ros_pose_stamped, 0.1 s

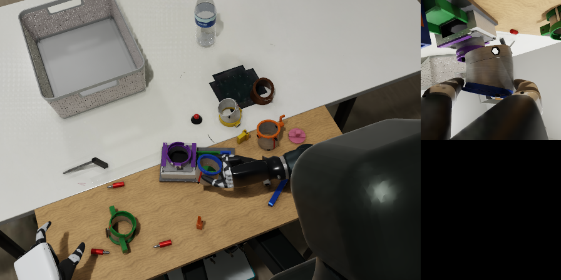R 420 14 128, 63 68 -38, -66 72 21, 58, tips -19 33 218, -13 105 212, -21 60 145, -42 70 137, -64 81 133. L 390 377 128, 72 -61 -34, 69 58 43, 77, tips 21 66 187, 14 160 182, 26 99 132, 45 106 120, 66 117 112. Camera -4 184 1107, 44 -18 -88, -38 -93 0
right_pose: {position: {x: 0.4199, y: 0.0138, z: 0.1279}, orientation: {x: -0.244, y: 0.794, z: 0.281, w: 0.480}}
right_gripper: {position: 0.0581}
right_thumb: {thumb_x: -0.0190, thumb_y: 0.0330, thumb_z: 0.2181}
right_index: {index_x: -0.0127, index_y: 0.1048, index_z: 0.2123}
right_middle: {middle_x: -0.0210, middle_y: 0.0598, middle_z: 0.1451}
right_ring: {ring_x: -0.0418, ring_y: 0.0699, ring_z: 0.1365}
right_little: {little_x: -0.0639, little_y: 0.0808, little_z: 0.1334}
left_pose: {position: {x: 0.3895, y: 0.3775, z: 0.1281}, orientation: {x: 0.456, y: 0.680, z: -0.064, w: 0.570}}
left_gripper: {position: 0.0766}
left_thumb: {thumb_x: 0.0210, thumb_y: 0.0658, thumb_z: 0.1869}
left_index: {index_x: 0.0144, index_y: 0.1600, index_z: 0.1822}
left_middle: {middle_x: 0.0261, middle_y: 0.0986, middle_z: 0.1321}
left_ring: {ring_x: 0.0453, ring_y: 0.1061, ring_z: 0.1196}
left_little: {little_x: 0.0662, little_y: 0.1166, little_z: 0.1119}

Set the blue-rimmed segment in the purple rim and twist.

right_pose: {position: {x: 0.4559, y: 0.0287, z: 0.1445}, orientation: {x: -0.266, y: 0.776, z: 0.302, w: 0.485}}
right_gripper: {position: 0.0133}
left_gripper: {position: 0.0838}
left_thumb: {thumb_x: 0.0210, thumb_y: 0.0664, thumb_z: 0.1869}
left_index: {index_x: 0.0145, index_y: 0.1597, index_z: 0.1822}
